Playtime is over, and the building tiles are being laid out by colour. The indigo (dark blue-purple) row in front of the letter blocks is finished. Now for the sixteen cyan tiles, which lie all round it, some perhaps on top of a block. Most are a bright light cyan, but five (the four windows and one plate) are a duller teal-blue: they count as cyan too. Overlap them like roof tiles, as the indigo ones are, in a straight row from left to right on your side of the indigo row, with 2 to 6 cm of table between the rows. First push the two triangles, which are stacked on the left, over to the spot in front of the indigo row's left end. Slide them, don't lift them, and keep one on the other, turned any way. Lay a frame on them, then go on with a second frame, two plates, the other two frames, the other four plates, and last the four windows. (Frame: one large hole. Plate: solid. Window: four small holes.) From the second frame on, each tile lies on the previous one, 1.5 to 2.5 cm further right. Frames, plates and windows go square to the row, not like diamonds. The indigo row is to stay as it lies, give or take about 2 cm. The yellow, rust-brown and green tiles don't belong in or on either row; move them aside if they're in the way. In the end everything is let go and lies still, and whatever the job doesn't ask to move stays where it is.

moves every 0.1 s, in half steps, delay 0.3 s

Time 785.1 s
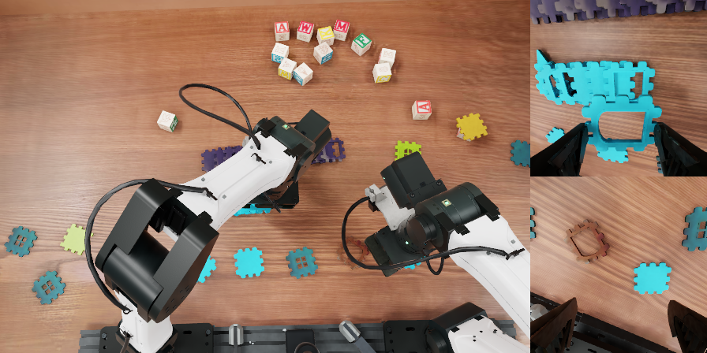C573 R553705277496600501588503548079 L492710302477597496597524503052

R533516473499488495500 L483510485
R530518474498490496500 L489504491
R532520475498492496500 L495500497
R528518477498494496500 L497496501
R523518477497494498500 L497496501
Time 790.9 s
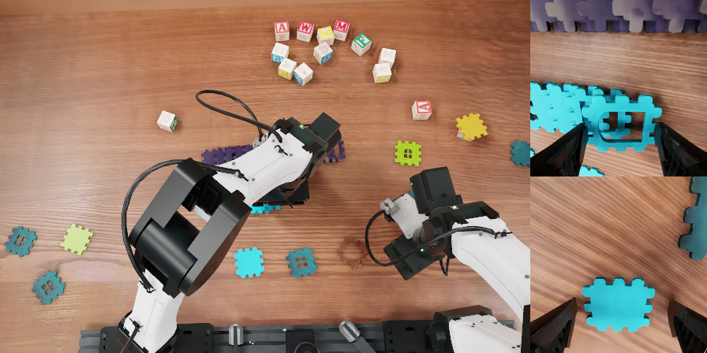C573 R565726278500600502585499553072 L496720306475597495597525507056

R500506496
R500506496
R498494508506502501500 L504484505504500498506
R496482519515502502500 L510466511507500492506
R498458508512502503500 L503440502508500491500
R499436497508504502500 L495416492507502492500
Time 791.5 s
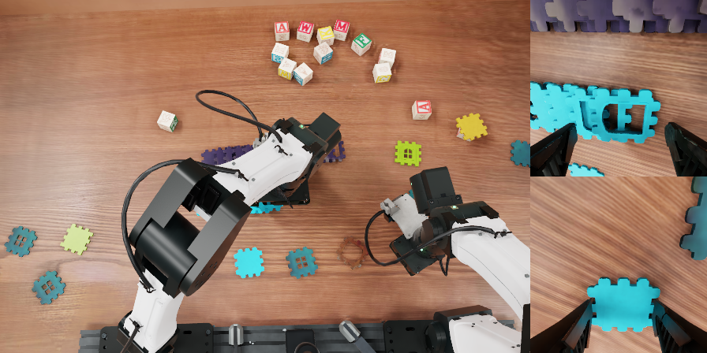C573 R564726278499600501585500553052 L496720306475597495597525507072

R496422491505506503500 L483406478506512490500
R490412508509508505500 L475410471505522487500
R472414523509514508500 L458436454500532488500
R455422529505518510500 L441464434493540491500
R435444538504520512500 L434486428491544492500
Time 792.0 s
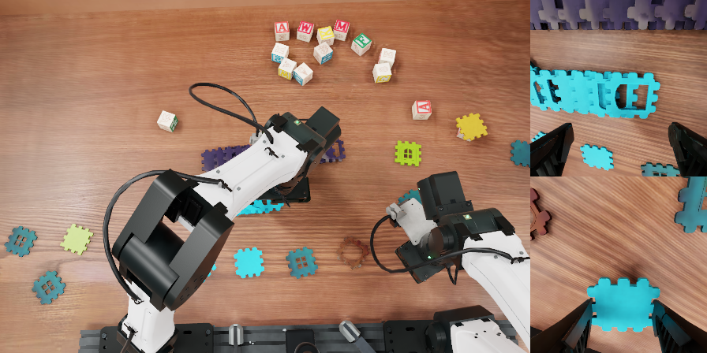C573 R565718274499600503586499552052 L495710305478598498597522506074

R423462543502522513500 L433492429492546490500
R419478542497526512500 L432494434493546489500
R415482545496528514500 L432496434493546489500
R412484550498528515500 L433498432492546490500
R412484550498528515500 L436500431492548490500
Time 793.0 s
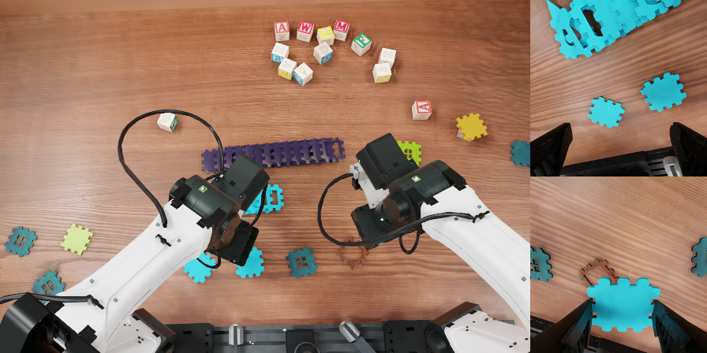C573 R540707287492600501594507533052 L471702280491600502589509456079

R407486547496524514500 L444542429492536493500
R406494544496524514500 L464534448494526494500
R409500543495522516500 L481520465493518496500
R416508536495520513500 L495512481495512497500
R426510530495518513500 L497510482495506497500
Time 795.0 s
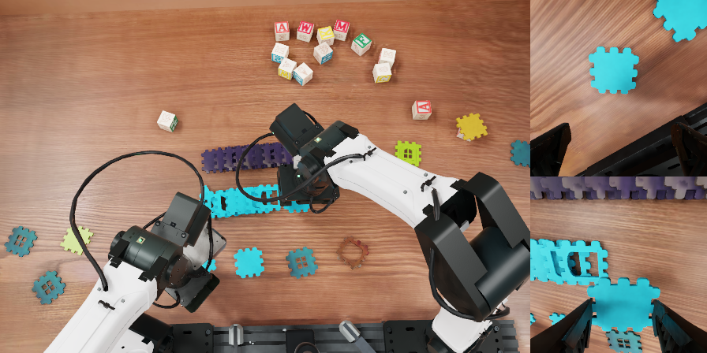C573 R509716303481598498598519507052 L459708267496600499576502435079

R474490508
R481494505
R490498501
R496500500
hold
hold
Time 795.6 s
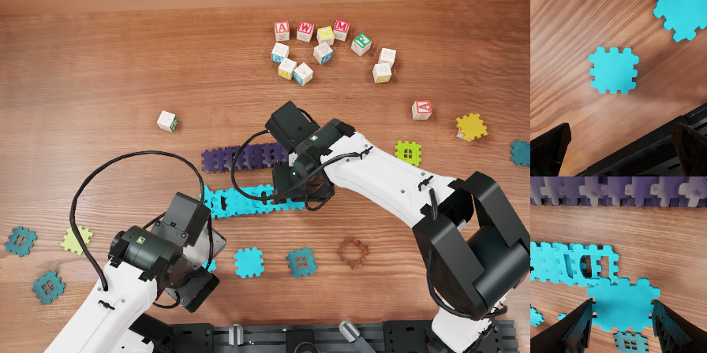C573 R506715304479598498597521508052 L459708267496600499576502435079

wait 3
R489514507 L500528500500502500500
R478526513 L501552503
R480528509 L498552499497504501500
R488526504 L503540507496504502500
R491520504 L508532519
R492516505 L510528522
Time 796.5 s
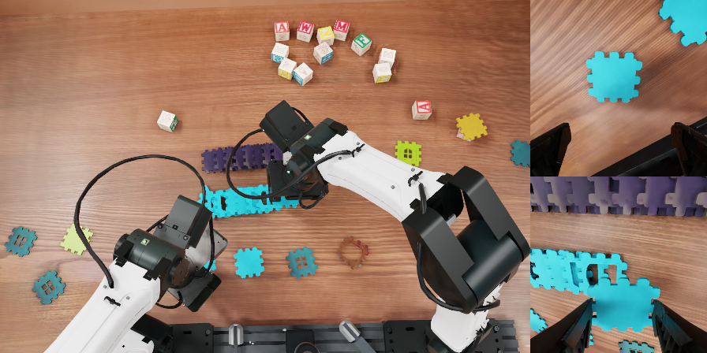C573 R503717305478597499597522508052 L459714267496600500576503435079

R496516502 L507524516
R496512502 L506518513
R499510502 L504516509
R499508502 L504514509
R502508501 L504516509
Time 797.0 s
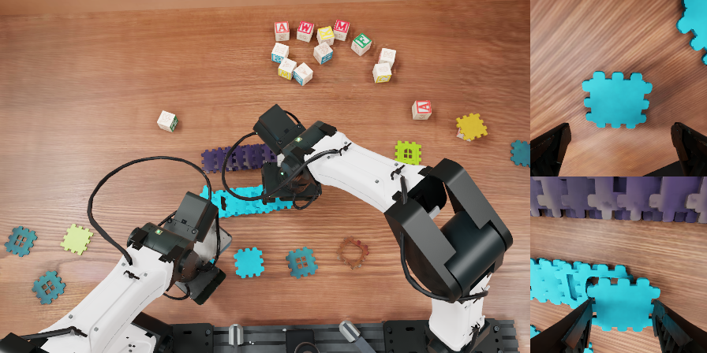C573 R501721306478598498597522508052 L461720270496600499576502435079

R502508501 L504514509
R503506499 L503512507
R503504499 L503512507
L503510507
L501506503
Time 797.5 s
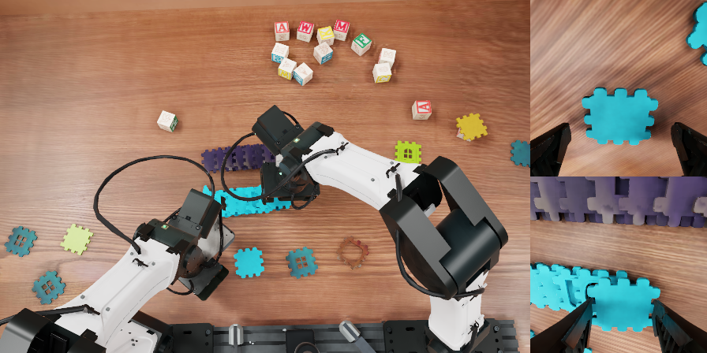C573 R500723307478597498597522508052 L461723272496600499576502435079

L502504501
L502504501
L501504503
L501504503
L502504501
L501504503
R503500499501502498519 L501504503500506500469
R503502499501502498519 L502504501500506500469
R501500498501500498510 L502504501500504500485
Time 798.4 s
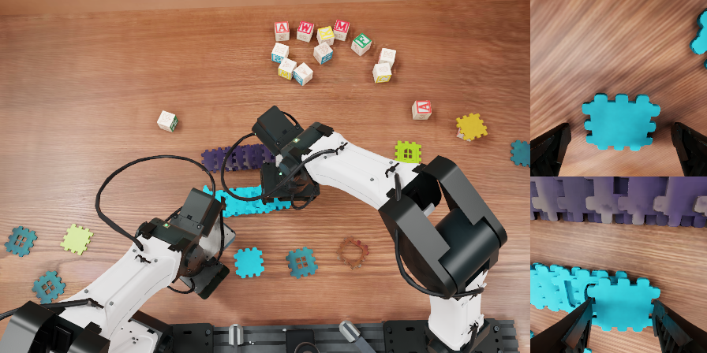C573 R500723307478597498597522508052 L462723273496600499576502435079

L500504500
L500504500
L500504500
R500484504503500502507 L505494510507504497506
R495466509508500507507 L509482520515502495500
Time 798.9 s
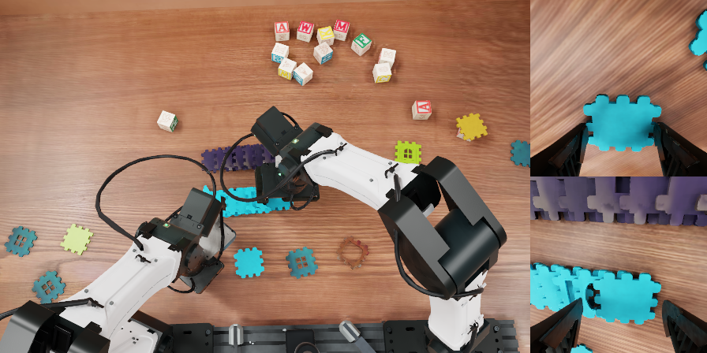C573 R500723306478598499597522507070 L462723273496600499575502434052

R502440504508500507500 L504456512515500495500
R509414501506500506500 L500430500511498497500
R527400502506502506500 L503414499509488501500
R537400513509502508500 L515402518513478501500
R556420520510502506500 L537410543516468505500
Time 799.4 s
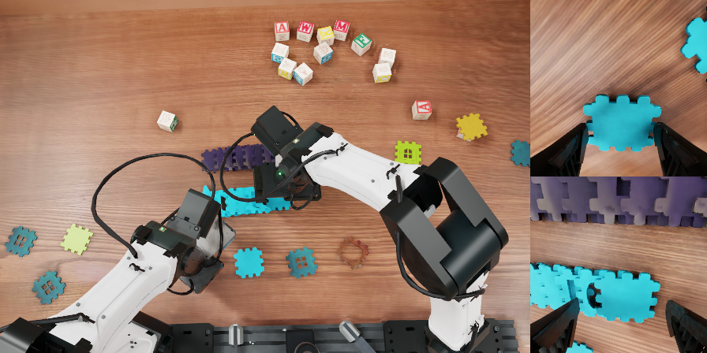C573 R500721306478598499597522507076 L461721272497600501575503434052

R570440523509502505500 L552424557515460507500
R582462519506502501500 L565450567513452510500
R591482508502502497500 L568466569510448511500
R594490503499500495500 L568478569510448511500
R593490504500500496500 L570482570510448511500
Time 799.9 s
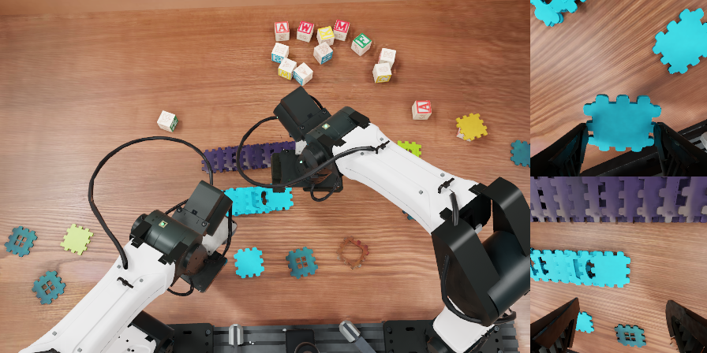C573 R511707309477597503597523503076 L467706275492600501583507445052

R592488506502500497500 L572482571513448510500
R591486503502500497500 L572484571512448512500
R592486502500498496500 L573488569512450512500
R591488503501498494500 L574494568512450512500
R591490503503498495500 L573506565513452510500
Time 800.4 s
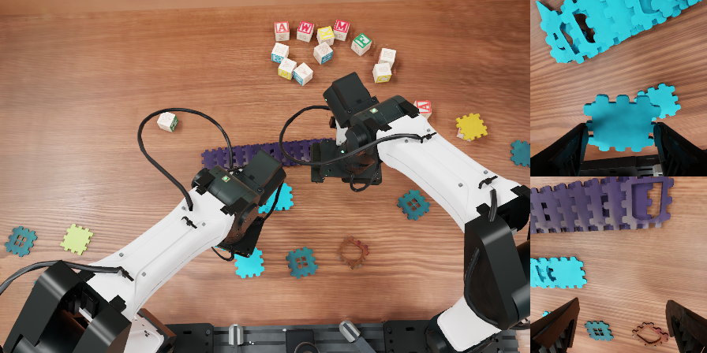C573 R527707311481598502598519498076 L479705285484599498594514468052

R592490502503498495500 L572514562513452510500
R592490499501498494500 L568524557511460509500
R591490501501498494500 L568530555510468506500
R589490500501498494500 L547518538510480503500
R590488502500498496500 L529502522508488502500
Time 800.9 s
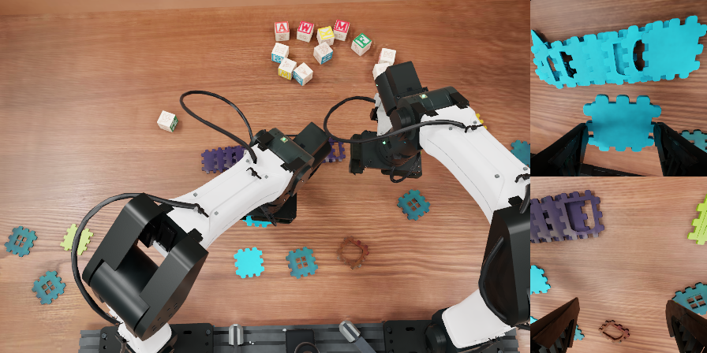C573 R547707315485599502599515493076 L493710298477597493597523498052

R588488504500498496500 L520490514509494501500
R588488509503498495500 L519486516509498501500
R586488516503498495500 L516488512507500500500
R587490515501498494500 L516490512507500500500
R588494516500500493500 L511492509
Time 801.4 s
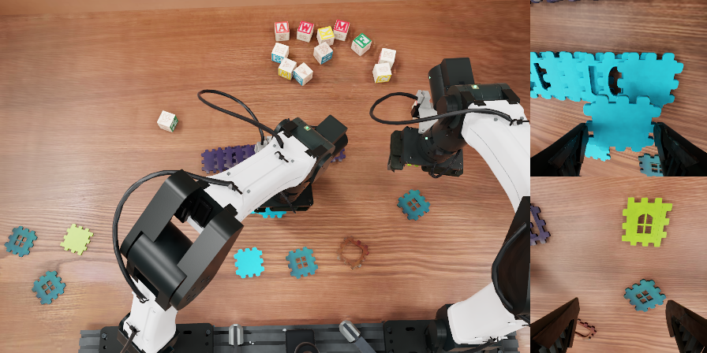C573 R565707316489599502599511488076 L497713301476597492597525506052

R588496513499500495500 L506496506
R588496513499500495500
R588494513499498495500
R589494511500498493500
R591494512501498494500
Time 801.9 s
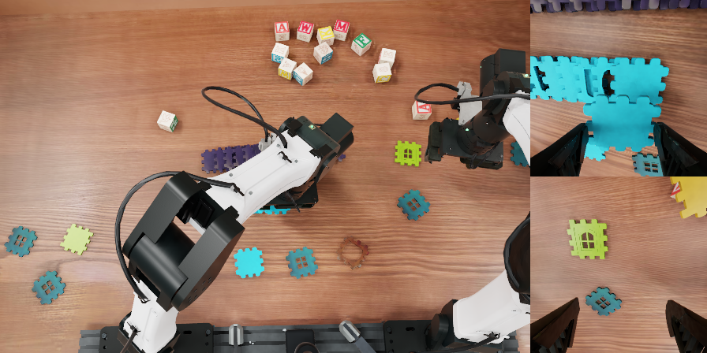C573 R581706318492600502598508484076 L499712302476597494597524507052

R589496511499500495500
R589496511499500495500
R589498511499500495500
R588498509499500495500
R582502507
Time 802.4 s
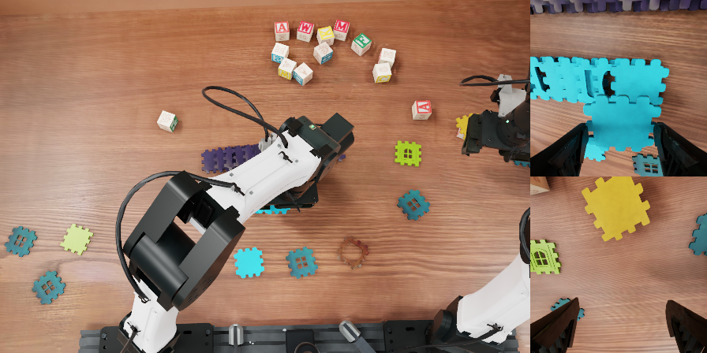C573 R601707322497600502598503480076 L499712302476597495597525507052

R571504505499498497500
R559506503
R539502500
R531504500
R529506499
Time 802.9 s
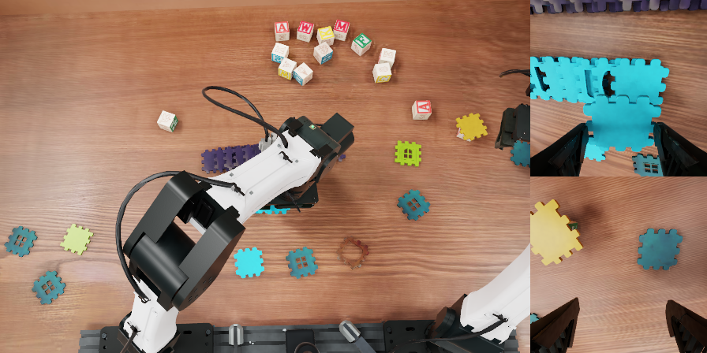C573 R616708324500600502597500477076 L499712302476597495597525507052

R529508499
R529508499
R526506499500498500500
R525506501
R526506499
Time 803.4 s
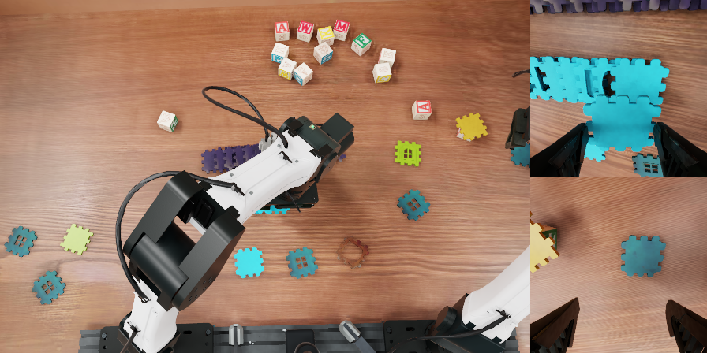C573 R621710325500600501598500478076 L499712302476597495597525507052

R524506498
R520502498
R514498499
R512496500
R512498500
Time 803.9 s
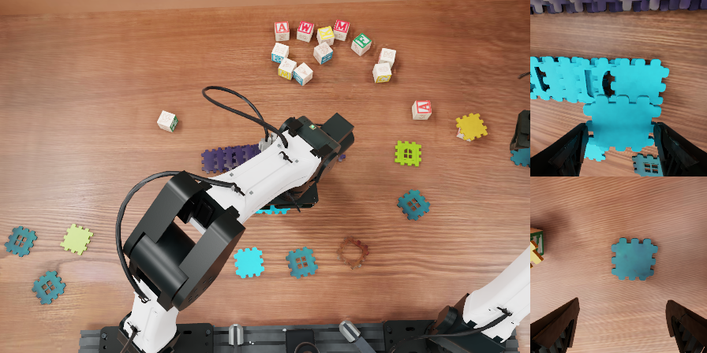C573 R623712324500600500598500478076 L499712302476597495597525507052

R510498499
R510498499
R508498498
R505500499
hold
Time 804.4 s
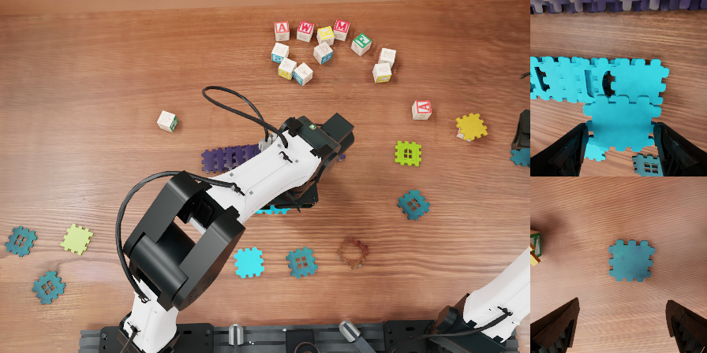C573 R624711325500600501598500479076 L499712302476597495597525507052

hold
hold
hold
R502524504500502500500 L514512511
R507544509 L526524518
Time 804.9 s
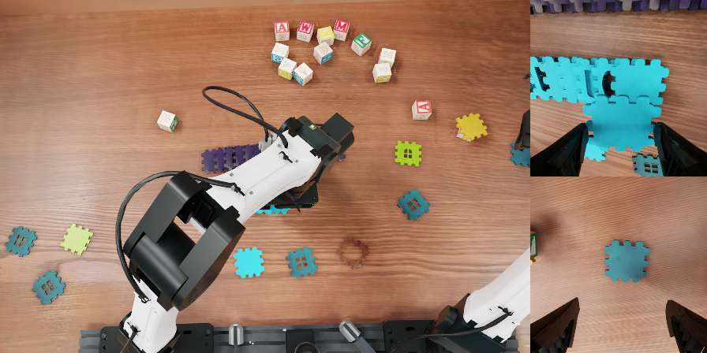C573 R625711325500600501598500479076 L499712302476597495597525507052

R505556508497504501500 L530530520
R500554500496504502500 L524530514
R499546497 L521526512
R498538496 L517522510
R493536491493504503500 L514520508
R491532488493504503500 L510514506
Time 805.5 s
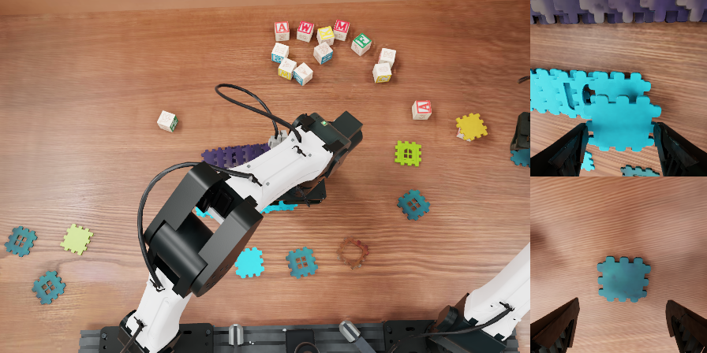C573 R627719328501600502598499479076 L503717305474596494596526506052

R493528489496504502500 L509512505
R495524492 L507510504
R492528490496504502500 L507512504
R491530488493504503500 L505510503
R489530487493504503500 L503508502
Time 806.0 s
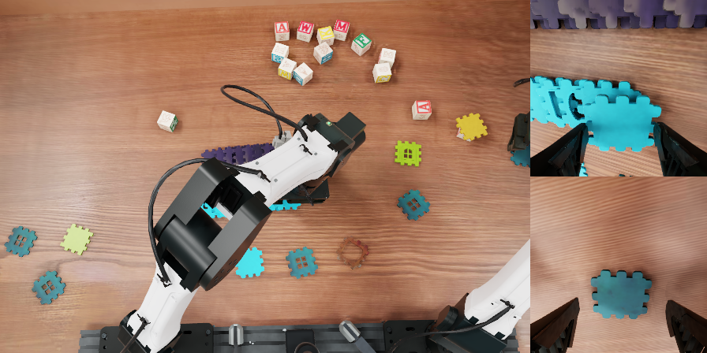C573 R628722329501600502598499479076 L505719306474596494596526506052

R491522488496504502500 L503506502
R492516490 L503504502
R489514487496504502500 L504504500
R489514487495504504500 L503504502
R489514487496504502500 L503504499
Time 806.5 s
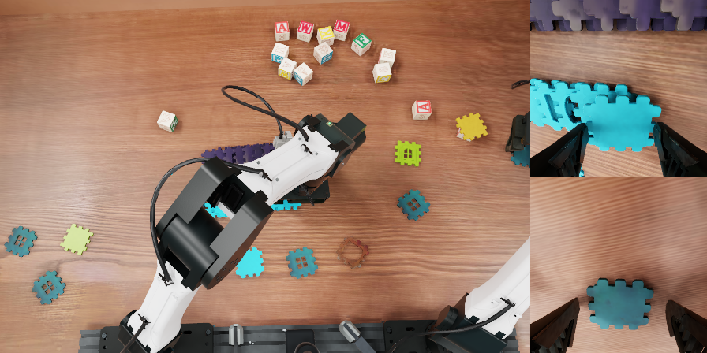C573 R628725329501600502598499479076 L505720307474596494596526506052

R489514487496504502500 L501504498
R491512488
R494506494
R496504495
R496504495
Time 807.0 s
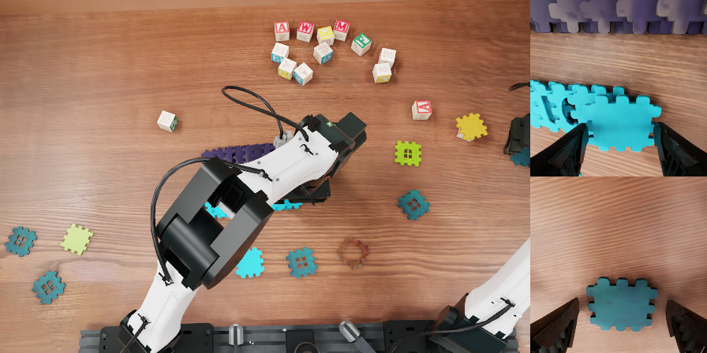C573 R628726328500600501598500478076 L506720307475597495597525507052

R496504495497500501472 L498502499499500502518
R496504495497500501472 L498502499499500502518
R496504495499500502486 L500500500499500502511
R496504495
R496504495 L502496504
